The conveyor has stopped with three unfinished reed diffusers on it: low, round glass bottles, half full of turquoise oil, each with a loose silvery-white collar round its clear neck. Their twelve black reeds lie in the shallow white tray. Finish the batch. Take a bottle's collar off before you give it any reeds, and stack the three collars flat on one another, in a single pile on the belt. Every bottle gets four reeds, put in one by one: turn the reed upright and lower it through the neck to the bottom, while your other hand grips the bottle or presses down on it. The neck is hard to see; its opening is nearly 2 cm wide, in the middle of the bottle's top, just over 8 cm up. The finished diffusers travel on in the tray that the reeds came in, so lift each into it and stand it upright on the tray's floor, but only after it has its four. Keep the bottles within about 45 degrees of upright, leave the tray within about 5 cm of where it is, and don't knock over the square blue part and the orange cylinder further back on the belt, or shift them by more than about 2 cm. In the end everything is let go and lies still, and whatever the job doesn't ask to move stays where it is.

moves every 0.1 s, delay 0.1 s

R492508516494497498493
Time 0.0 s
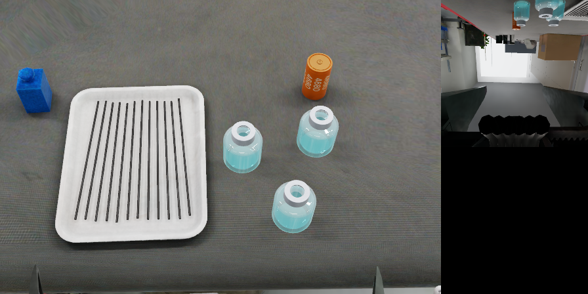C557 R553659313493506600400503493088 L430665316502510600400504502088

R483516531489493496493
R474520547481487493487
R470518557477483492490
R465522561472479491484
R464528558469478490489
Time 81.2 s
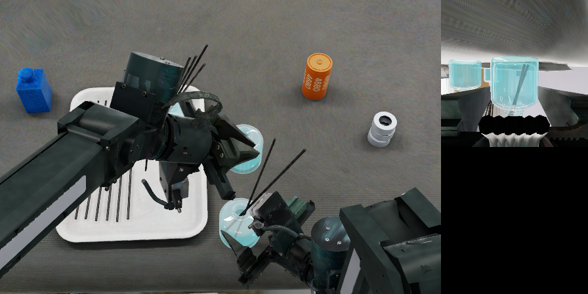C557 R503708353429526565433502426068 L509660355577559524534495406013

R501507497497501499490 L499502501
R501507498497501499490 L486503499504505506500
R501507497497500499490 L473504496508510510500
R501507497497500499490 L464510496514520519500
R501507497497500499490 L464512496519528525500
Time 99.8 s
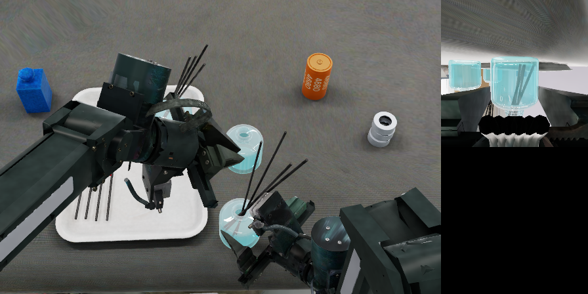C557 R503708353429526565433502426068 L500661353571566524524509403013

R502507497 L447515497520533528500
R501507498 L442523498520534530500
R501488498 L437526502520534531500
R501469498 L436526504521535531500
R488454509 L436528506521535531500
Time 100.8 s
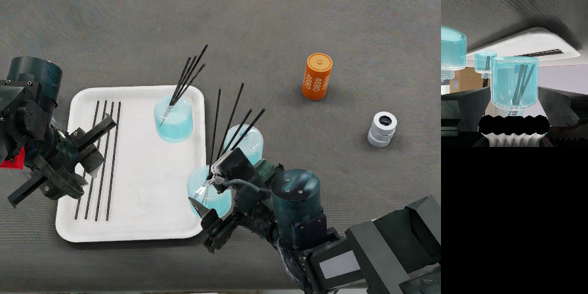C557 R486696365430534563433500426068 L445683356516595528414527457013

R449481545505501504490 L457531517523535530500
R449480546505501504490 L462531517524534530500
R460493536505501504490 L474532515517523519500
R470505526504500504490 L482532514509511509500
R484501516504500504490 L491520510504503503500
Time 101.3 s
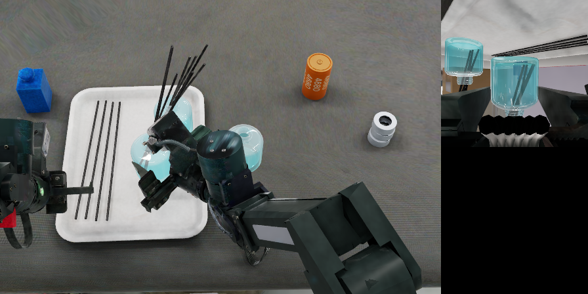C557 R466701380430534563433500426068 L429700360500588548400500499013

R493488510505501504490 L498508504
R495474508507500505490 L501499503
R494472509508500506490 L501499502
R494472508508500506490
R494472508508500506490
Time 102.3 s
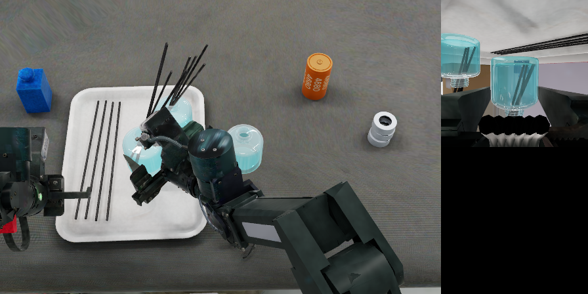C557 R464698383430529565432501427068 L428702361500587549400500500013

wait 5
R500509500
R500519500
R500524500
R500525500
R500515502
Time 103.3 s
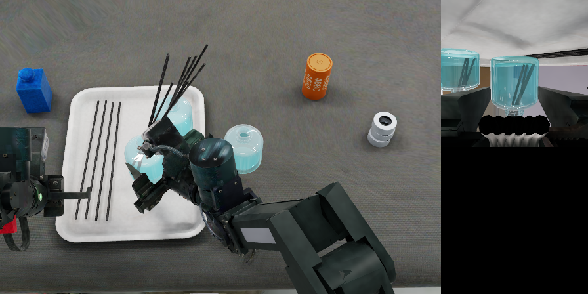C557 R464705382430530565432500426068 L428702361500587549400500500013

R500509502
R500507502
R500506501
R501506501499500499517
R501506501499500499517
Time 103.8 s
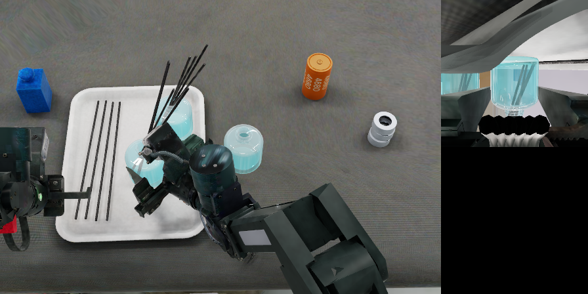C557 R464706383429528565432501426071 L428702361500587549400500500013

R501506500499500499512
R502510499
R503511498497500498500
R503511498497500498500
R502508499
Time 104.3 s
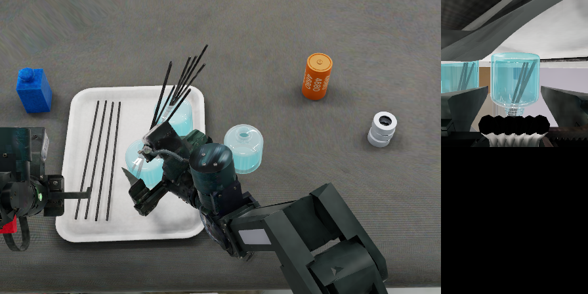C557 R464706383429527565433501426082 L428702361500587549400500500013

R508488492
R514468485
R519439485
R520424486
R543447494
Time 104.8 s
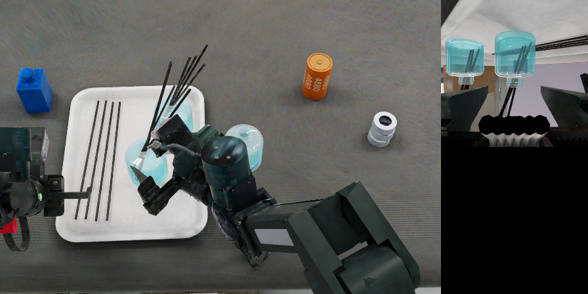C557 R471689378429528565432501426082 L428702361500587549400500500013

R564477503
R581500509 L514503500
R580502509 L528506500
R566511505 L547513499
R559526505501497499500 L555519499
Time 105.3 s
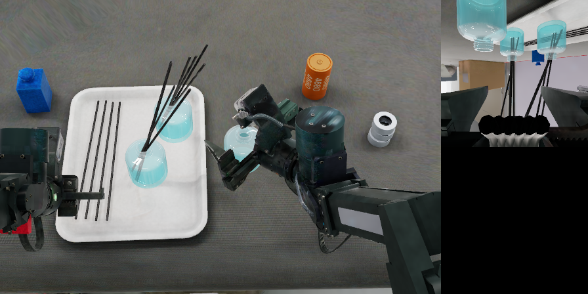C557 R505685382431529566431499428082 L438704361500587550400499502013

R534540502 L540525499
R513545499 L520527501
R498525498503498500500 L502517503501497500500
R496505499503498500500 L499506502
R497492502503499500500
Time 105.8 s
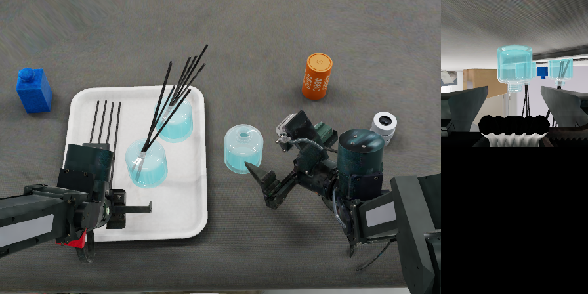C557 R514701382430530564432500426082 L449713361500587549400500502013

R499494501
R499495501
R499495501
R499497500
R499498500
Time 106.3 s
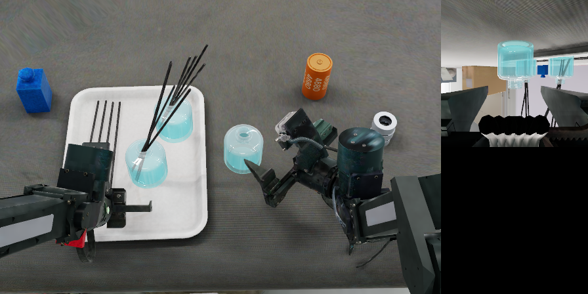C557 R514700383430530565433501426082 L449713361500587549400500501013

hold
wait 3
L500509500
L500518500
R490513509 L500519499
R481526518 L500514499
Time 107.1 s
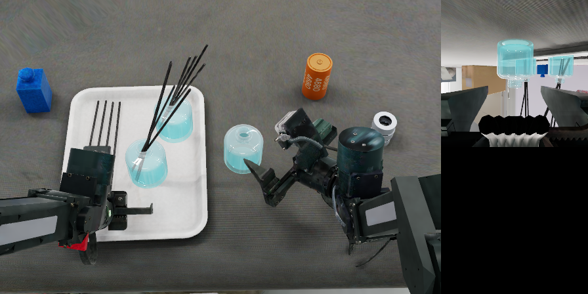C557 R513700384429528565433502426083 L450717362500587550400500501013

R480531519 L500508499
R483526516 L499508496
R492512511500502501472 L499508493497500500487
R500506506500502501472 L499508493497500501487
R502503502499502501483 L498508492497500501500
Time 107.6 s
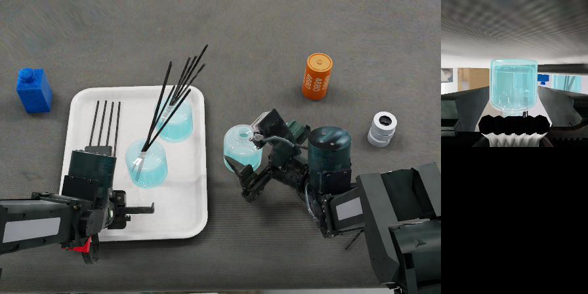C557 R505709390429529564434501425068 L450717363500585552400500500002

R502503501499501500488 L498508492497500501500
R502503501499501500488 L498507493497500500500
R502503501499501500488 L499507493496500500500
R501489491 L499499493496500500499
R500476481 L499491493497500500499
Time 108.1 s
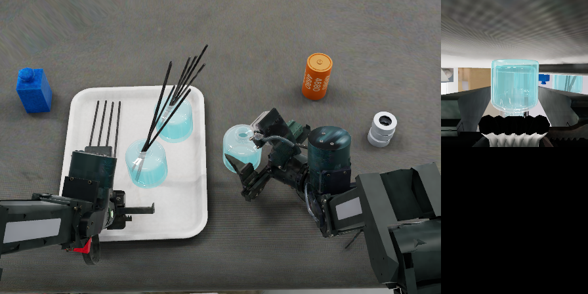C557 R506709389429530564433501426068 L450717363500585552400500500002

R497480460 L501475488494493493499
R493486446503500501490 L503461484493486486499
R491495438503500501490 L507447485491477477499
R491496438504500501490 L508442484488471472499
R494496452506500502490 L510439482486469469499
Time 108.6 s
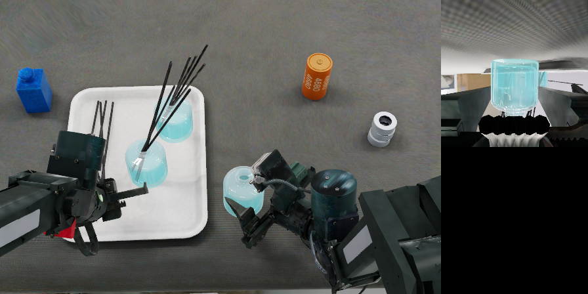C557 R505708361430534563433498426068 L451699357509590543406522474002

R496500464506500502490 L512437481484468469499
R498503483505501501490 L518435482483469469499
R499507494503500501490 L522435483483469468499
R500506499 L529435484482470468499
R501506498 L535435485481470468499
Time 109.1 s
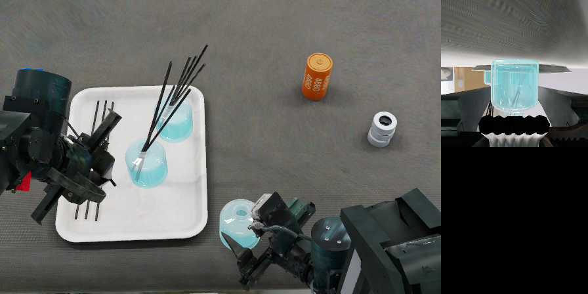C557 R503709353429527565433502426068 L460669352535588533449547428002

R501506498 L544438487480472468499
R502506497497501499490 L553441487479473467499
R502506497497501499490 L560449491477474467499
R502506497497501499490 L564455493475474468499
R501506497 L566466498473474469499
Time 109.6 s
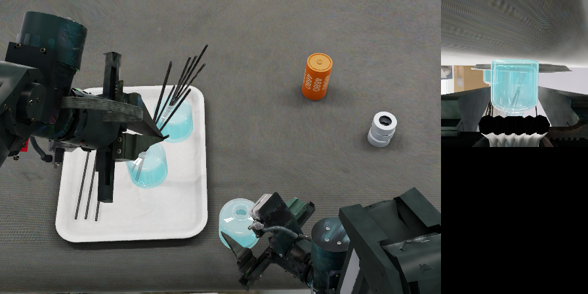C557 R503709353429527565433502426068 L485643350562573530507532406002

R501505498 L565472501473474470499
R501505498 L552483507480483479499
R501505498 L541489510488492487499
R500504498 L522494507494498494499
R500504498 L508497501498499497499
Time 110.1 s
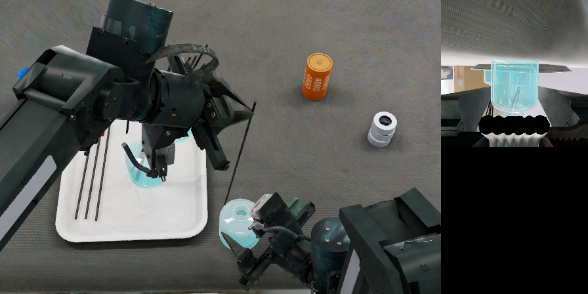C557 R503709353429527565433502426068 L508637353574561528534502406002

R500504498 L501496497
R500504498 L500496498
R500504498 L500494498
R500504498 L501494498
R500504498 L501495498
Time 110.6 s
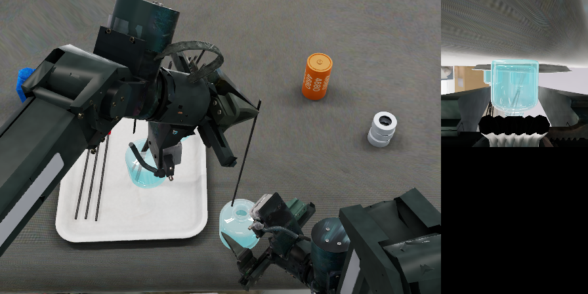C557 R503709353429527565433502426068 L508637353574561528535501406002

R500504498 L500497499
R500504498
R500504498
R500504498
R500504498
R500504499 L507504501
R500504498 L514508503
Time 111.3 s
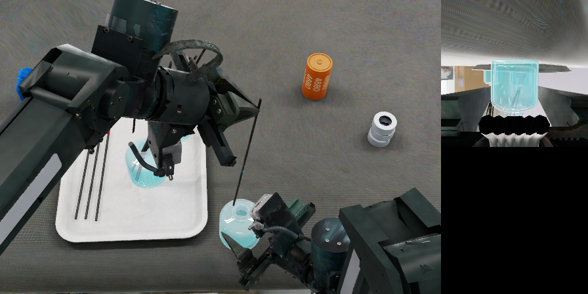C557 R503709353429527565433502426068 L508636353575560529535501406002

R500504498 L511511503
R500504499 L504514503
R500504499 L499515502
R500504498 L498516502
R500504498 L497520502
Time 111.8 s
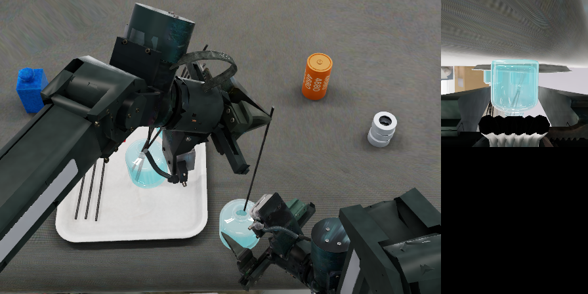C557 R503709353429527565433502426068 L512642352575560527534500406002

R500504499 L496524503
R500504499 L496530503
R500504498 L496534502
R500504498 L497530502
R500504498 L497524502
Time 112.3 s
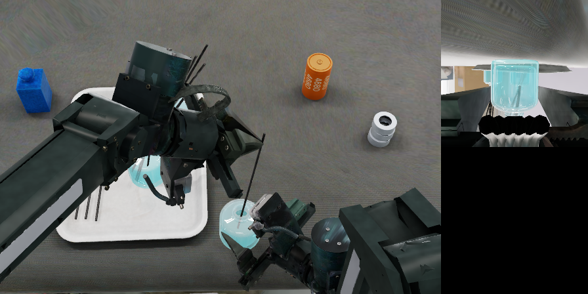C557 R503709353429527565433502426068 L510656352574561527535500406002

R500504498 L499515502
R500504499 L499511501
R500504499 L500506501501501500514
R500504498 L499504501500501500512
R500504498 L499503501500500501508
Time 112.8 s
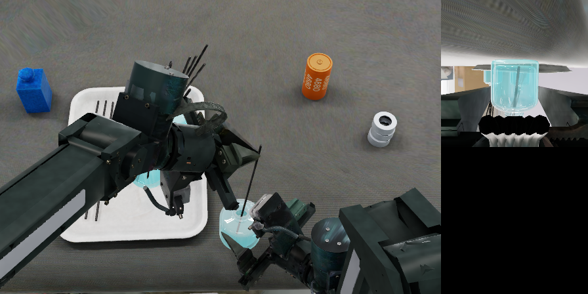C557 R503709353429527565433502426068 L509660352575560528534501406013

R500504499 L499503501
R500504499 L500503501
R500504498 L499503501
R500504498 L485505498503505506500
R500504499 L471506495507511510500
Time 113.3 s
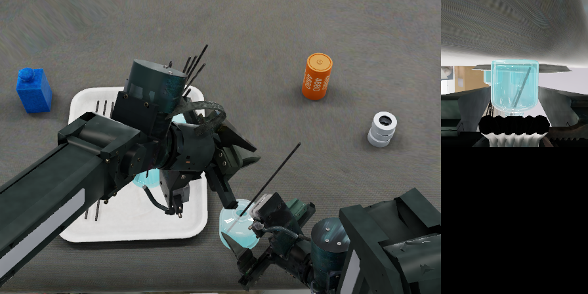C557 R503709353429527565433502426068 L508661352574561527533502406013

R500504499 L460509496513521518500
R500504498 L458510497519528524500
R500504498 L456519498521533528500
R500504499 L453528499520534530500
R500504499 L450532503520534531500
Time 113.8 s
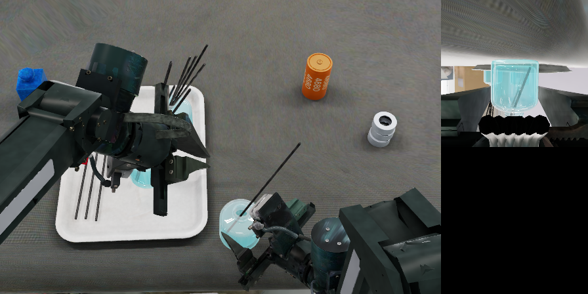C557 R503709353429527565433501426068 L488667352558579518488531406013

R500504498 L449532505521534531500
R500504498 L450535508522534530500
R500504499 L450537511522534530500
R500504499 L452538513522534530500
R500504498 L454537515522534530500
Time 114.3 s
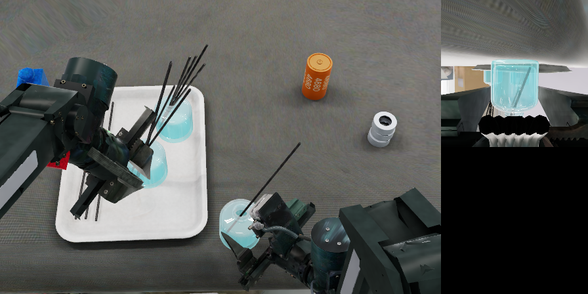C557 R503709353429527565433501426068 L465684355528593522429536439013

R500504498 L459537516523534530500
R500504499 L462535518524534529500
R500504499 L468535518524534529500
R500504498 L472535518524533529500
R500504498 L481535516517522519500
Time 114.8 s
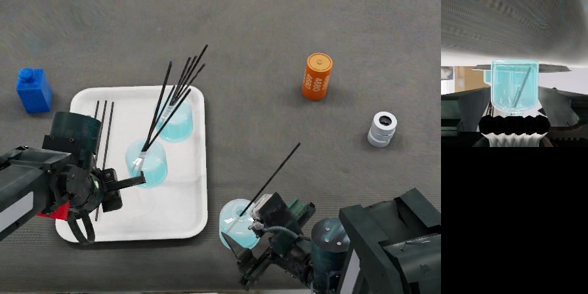C557 R503709353429527565433501426068 L448704358503590543400507493013

R500504498 L487536514509510508500
R500504498 L493521509504503502500
R500504499 L498506505503501500500
R500504499 L501497504
R500504498 L502498502
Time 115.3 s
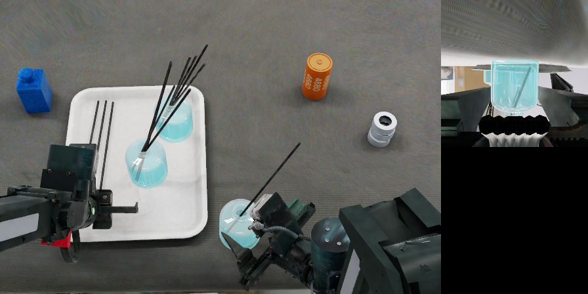C557 R503709353429527565433501426068 L444714361500587549400499502013

R500504498 L502499501
R500504498 L501499501
R500504499
R500503499
R500504498 L501507501
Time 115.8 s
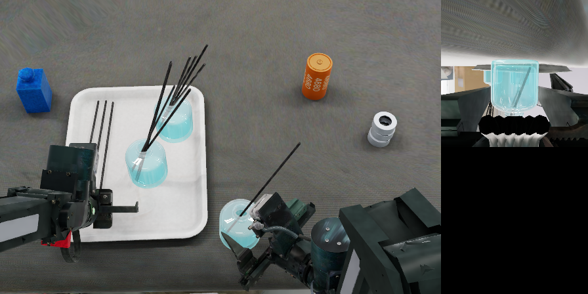C557 R503709353429527565433501426068 L444713361501587549400500502013

R500504498 L501516501
R500503499 L500519500
R500504499 L500516499
R500504498 L500508501
R500504498 L500508498
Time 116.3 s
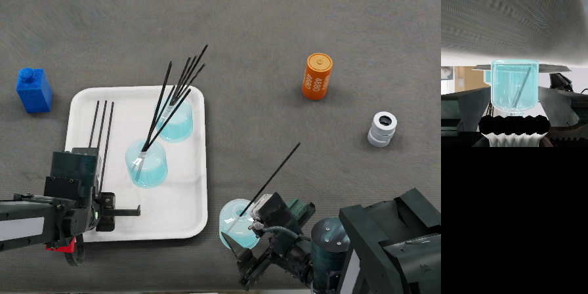C557 R503709353429527565433501426068 L445717363501586552400500502013

R500504498 L499508495497500501488
R500504498 L499508494497500501488
R500504498 L499508494497500501500
R500503499 L498508494497500501500
R500504499 L498507494497500501500
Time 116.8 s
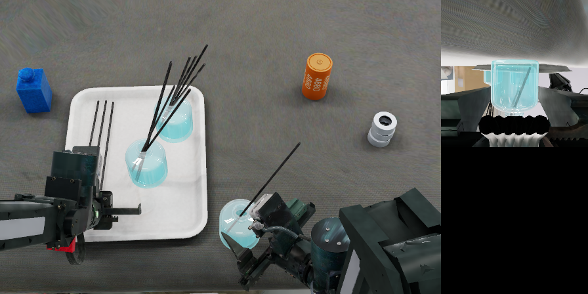C557 R503709353429527565433501426068 L445717363502585552400500502002

R500504498 L499507494
R500504498 L499499494
R500504498 L499490495
R500504498 L500474489494492494499
R500504498 L503459486493485486499
R500504499 L506445486490475477499
R500504499 L508439486488469472499
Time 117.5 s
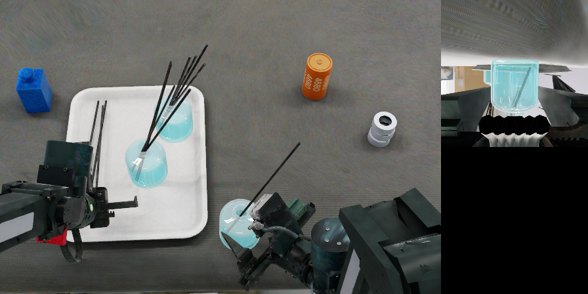C557 R503709353429527565433501426068 L446705358507590544402514487002

R500504498 L509435485485466470499
R500503498 L512435483483466469499
R500503499 L518432484483467468499
R500504498 L522431485482467468499
R500504498 L531432487481468468499
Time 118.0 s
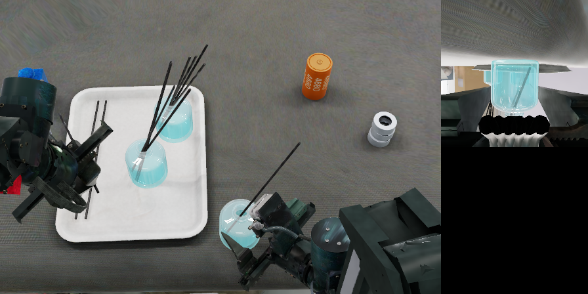C557 R503709353429527565433501426068 L453674353531589532437545436002

R500504498 L537433489480468468499
R500504499 L546437491478469468499
R500503499 L555440492477471468499
R500503498 L562450496475472469499
R500504498 L566458499473472469499
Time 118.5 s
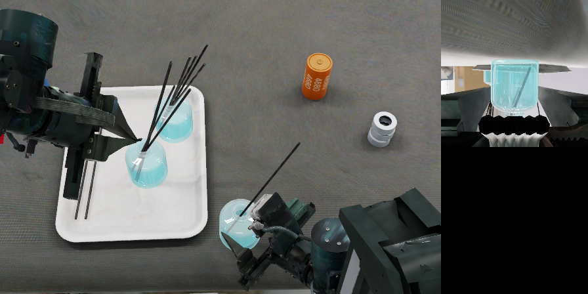C557 R503709353429527565433501426068 L476645351559576527496536407002

R500504499 L568468503472472470499
R500504499 L567474507472472470499
R500504498 L555483511480481479499
R500504498 L543488514488491488499
R500503499 L523493510494496495499
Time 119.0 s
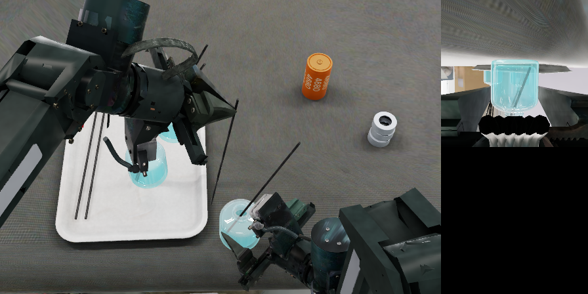C557 R503709353429527565433501426068 L505637355575561525533499406002

R500503499 L507496504497498498499
R500504498 L500496500
R500504498 L499496500
R500503499 L500496500
R500503499 L500496500
R500504498 L500497500
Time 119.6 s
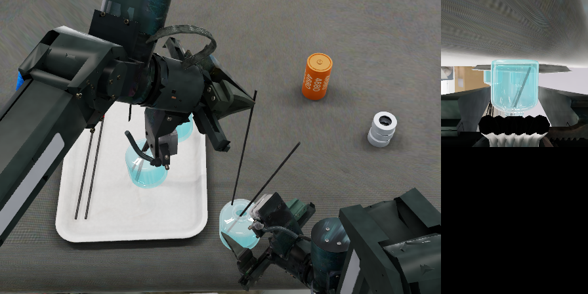C557 R503709353429527565433501426068 L507636356576560525534496406002

R500504498
R500504499
R500503499 L506504500
R500503498 L513509500
R500504498 L510511501
R500504499 L506510501
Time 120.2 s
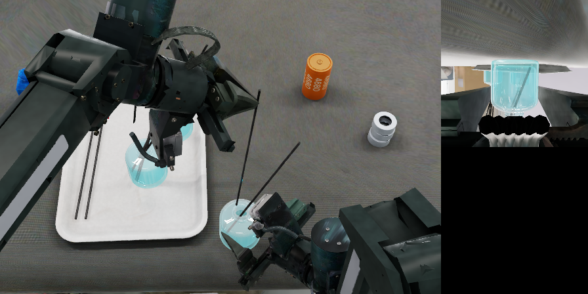C557 R503709353429527565433501426068 L510638356576560524534495406002

R500503499 L500512502
R500503498 L499514502
R500504498 L498518500
R500504499 L497520500
R500503499 L497526500
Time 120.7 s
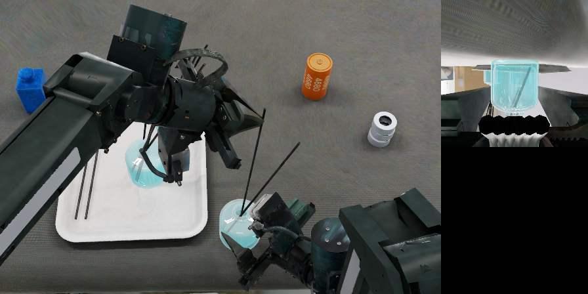C557 R503709353429527565433501426068 L510647355576560524534494406002

R500504498 L497532500
R500504498 L498528500
R500503499 L498522501503500499499
R500503499 L498512501503500499499
R500504498 L499507501503500499499
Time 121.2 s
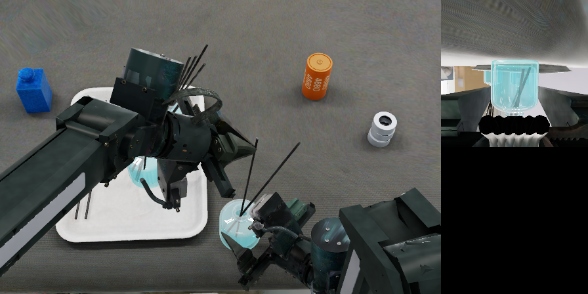C557 R503709353429527565433501426068 L508660354576560525535494406002

R500504498 L500503500502500500514
R500503499 L500503500501500500512
R500503499 L499502500501500501508
R500504498
R500504498
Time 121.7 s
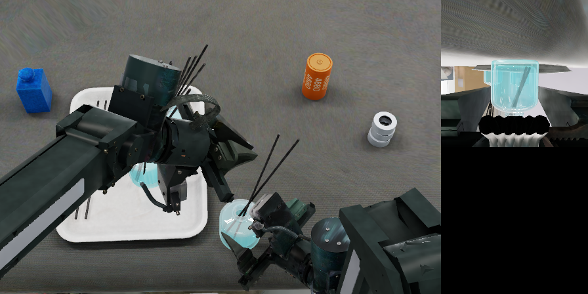C557 R503709353429527565433501426068 L508661354576559525535495406013

R500503499
R500503499 L485502499505506505500
R500504498 L470503496508511510500
R500504498 L459507496514521518500
R500503499 L457510496519529524500
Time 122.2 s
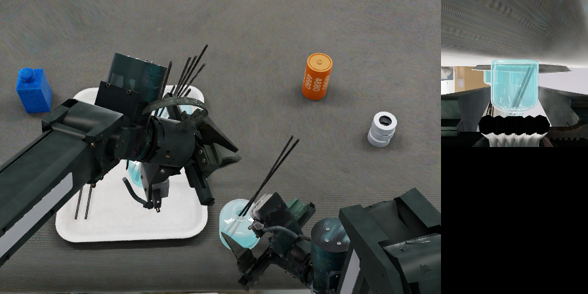C557 R503709353429527565433501426068 L499662354572566522523507403013

R500503499 L454520497522534528500
R500504498 L450529499521535530500
R500504498 L448532503522535530500
R500504498 L447532505522535530500
R500503499 L447534507522535530500
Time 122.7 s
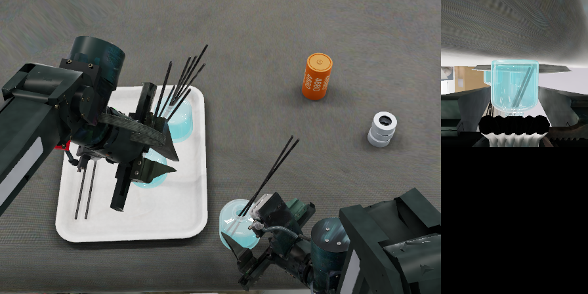C557 R503709353429527565433501426068 L477672355548587516464536414013

R500503499 L447537509522535530500
R500504498 L450539511523535530500
R500504499 L452537514524535529500
R500503499 L457534517525535529500
R500503498 L460534518525535529500
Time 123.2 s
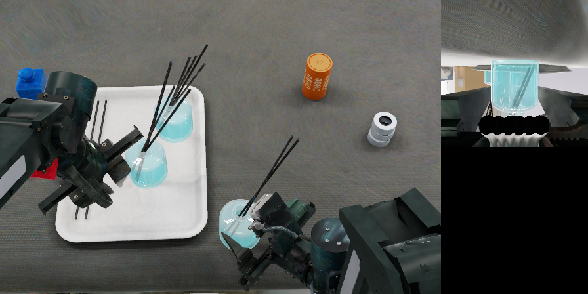C557 R503709353429527565433501426068 L454692357517595527413527459013

R500504498 L466535517525535529500
R500504499 L470535517525535529500
R500503499 L479535516518523519500
R500503498 L486534516510511509500
R500504498 L493522510504503502500
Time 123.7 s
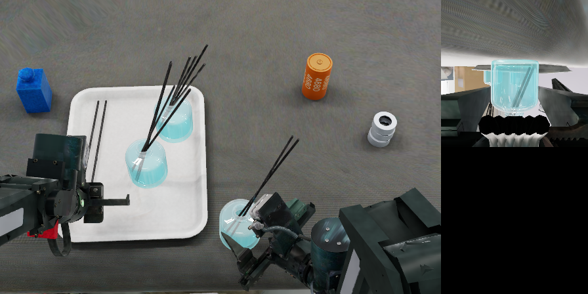C557 R503709353429527565433501426068 L441711361502588548400500503013

R500504499 L498507505
R500503498 L501498504
R500503498 L501498502
R500504498 L502499502
R500504499 L501499502
R500503499
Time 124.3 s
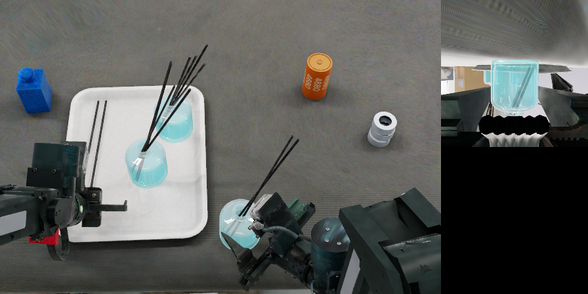C557 R503709353429527565433501426068 L440713362501587549400500503013

R500503499
R500504499
R500504499
R500503499 L500508500
R500503499 L500517500
R500504499 L500519499
R500504498 L500515499
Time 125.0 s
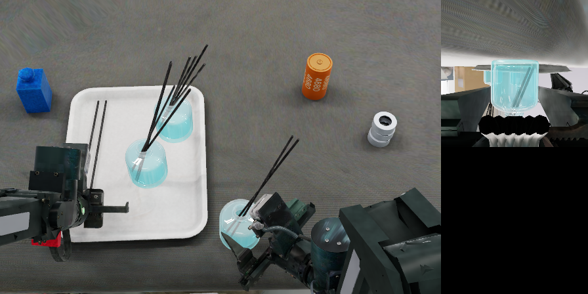C557 R503709353429527565433501426068 L441717362502587549400500504013

R500503499 L500508500
R500503499 L499508497
R500504498 L499508494498500501488
R500504499 L499508493497500501488
R500503499 L499508493497500501500
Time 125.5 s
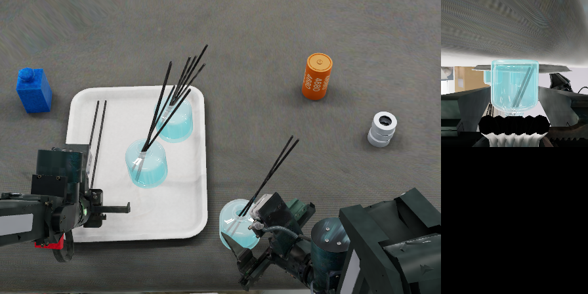C557 R503709353429527565433501426068 L441717365502585553400500504002

R500503499 L498508492496500501500
R500504498 L498508492497500501500
R500504498 L499507493497500501500
R500503499 L499498494
R500503499 L498490495
